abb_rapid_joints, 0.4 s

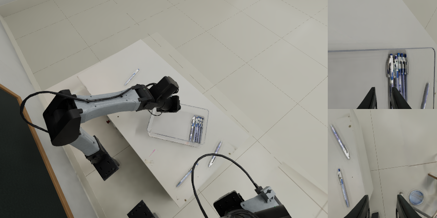R joints -23 73 88 -77 -5 -11, 259 -286 277, 45 -11 -89, -20 -98 2, 28. L joints -11 92 64 -25 6 -52, 407 97 125, 56 -21 -80, 48 -71 52, 17. Camera 134 -118 809, 29 33 -90, 75 -67 0
T_ROB_R: MoveAbsJ [-23.3,73.1,87.5,-77.4,-4.7,-10.6], vmax, fine, tool0;
T_ROB_R: g_MoveTo 28.4;
T_ROB_L: MoveAbsJ [-10.6,92.3,63.6,-25.0,6.0,-52.1], vmax, fine, tool0;
T_ROB_L: g_MoveTo 16.6;

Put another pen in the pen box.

T_ROB_L: MoveAbsJ [8.2,96.5,80.4,-51.0,7.4,-18.9], vmax, fine, tool0;
T_ROB_L: g_MoveTo 25.5;
